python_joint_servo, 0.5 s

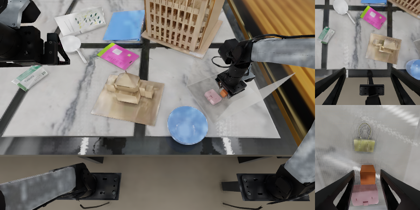R joints 16 118 83 -54 10 79, 377 -233 26, 6 -15 -99, -89 -45 1, 58. L joints 14 77 98 -85 6 10, 270 357 306, 45 -1 -89, 3 -100 2, 98. Camera 2 77 556, 50 0 -87, 0 -100 0
right.servo_j([0.271, 2.055, 1.449, -0.942, 0.168, 1.375])
right.gripper.move(0.058)
left.servo_j([0.243, 1.340, 1.704, -1.478, 0.113, 0.180])
left.gripper.move(0.098)

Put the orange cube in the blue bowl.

right.servo_j([0.267, 2.068, 1.435, -0.920, 0.170, 1.370])
right.gripper.move(0.056)
